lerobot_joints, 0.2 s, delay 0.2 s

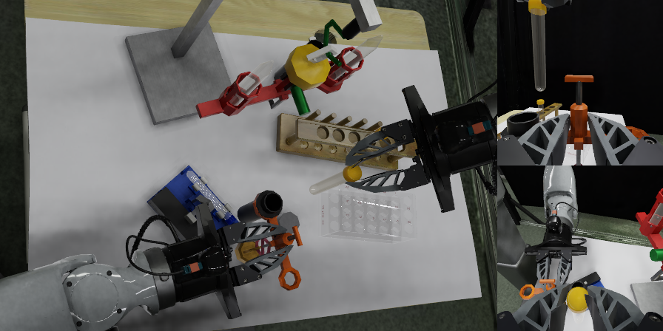R joints -18 -6 2 -109 45 -5 69, 289 -193 314, -14 75 -64, 98 19 0, 20. L joints 66 -55 1 -89 -27 -36 -4, 225 -143 184, 20 -98 6, -98 -20 0, 16. Camera 149 203 924, 22 -38 -90, -10 -93 37
{"right_j1.pos": -18.3, "right_j2.pos": -5.7, "right_j3.pos": 1.5, "right_j4.pos": -108.9, "right_j5.pos": 44.8, "right_j6.pos": -5.3, "right_j7.pos": 68.7, "right_grip.pos": 26, "left_j1.pos": 65.9, "left_j2.pos": -54.9, "left_j3.pos": 0.6, "left_j4.pos": -88.8, "left_j5.pos": -27.4, "left_j6.pos": -36.2, "left_j7.pos": -4.0, "left_grip.pos": 20}

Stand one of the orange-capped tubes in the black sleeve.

{"right_j1.pos": -18.4, "right_j2.pos": -6.0, "right_j3.pos": 1.3, "right_j4.pos": -110.7, "right_j5.pos": 44.6, "right_j6.pos": -3.8, "right_j7.pos": 67.0, "right_grip.pos": 0, "left_j1.pos": 65.9, "left_j2.pos": -54.9, "left_j3.pos": 0.6, "left_j4.pos": -88.8, "left_j5.pos": -27.4, "left_j6.pos": -36.2, "left_j7.pos": -4.0, "left_grip.pos": 0}
